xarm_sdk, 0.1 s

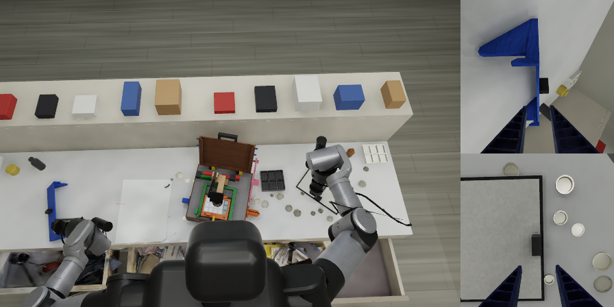R 395 -419 75, -16 -20 -97, -77 64 0, 40. L 312 629 83, 31 73 -60, -18 67 72, 29. Camera -1 -26 1341, 42 -2 -91, -4 -100 1
right.set_servo_cartesian([394.8, -419.2, 75.3, -179.8, -14.7, -129.8])
right.set_gripper_position(330)
left.set_servo_cartesian([312.3, 628.9, 82.9, 129.8, 20.0, 172.9])
left.set_gripper_position(242)

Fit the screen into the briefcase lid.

right.set_servo_cartesian([394.5, -419.6, 73.6, -179.7, -14.6, -129.9])
right.set_gripper_position(325)
left.set_servo_cartesian([312.2, 628.9, 82.9, 129.8, 20.0, 172.8])
left.set_gripper_position(237)
